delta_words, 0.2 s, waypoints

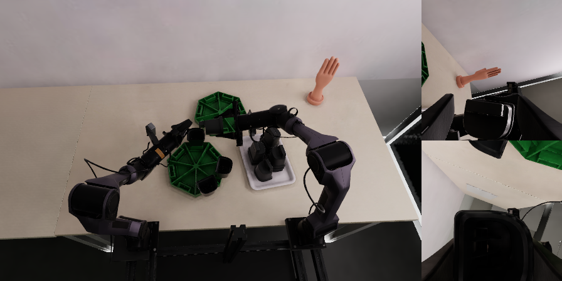R 26 784 516, -93 38 6, 9 36 -93, 60. L -92 768 507, 66 0 75, 22 -95 -20, 62. Camera 1010, -1 86 50, 100 1 0

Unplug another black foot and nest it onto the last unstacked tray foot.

R right 2 up 11 away 3 tipnear 9 cw 4 tipleft 6 close 14 L right 21 up 6 cw 4 tipright 4 open 1
